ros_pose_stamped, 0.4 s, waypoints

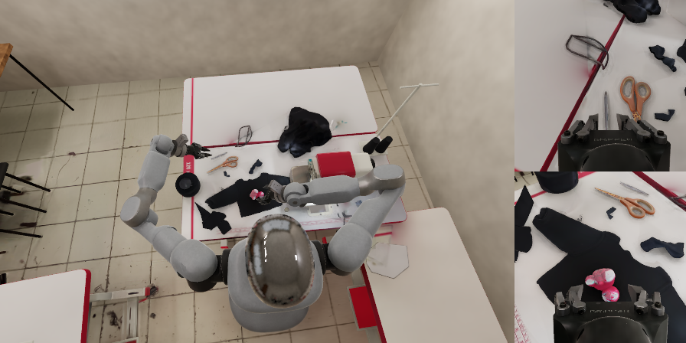R 354 7 79, 33 46 -82, 82 -57 1, 71. L 618 269 81, 23 -60 -76, -93 -36 0, 30. Camera -26 36 1285, 39 -2 -92, -9 -100 -2
right_pose: {position: {x: 0.3540, y: 0.0074, z: 0.0794}, orientation: {x: -0.846, y: -0.442, z: -0.265, w: 0.134}}
right_gripper: {position: 0.0709}
left_pose: {position: {x: 0.6181, y: 0.2689, z: 0.0811}, orientation: {x: 0.774, y: -0.532, z: 0.282, w: 0.196}}
left_gripper: {position: 0.0296}

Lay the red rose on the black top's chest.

right_pose: {position: {x: 0.3435, y: -0.0056, z: 0.1196}, orientation: {x: -0.845, y: -0.442, z: -0.268, w: 0.136}}
right_gripper: {position: 0.0717}
left_pose: {position: {x: 0.6180, y: 0.2689, z: 0.0809}, orientation: {x: 0.774, y: -0.532, z: 0.282, w: 0.196}}
left_gripper: {position: 0.0304}
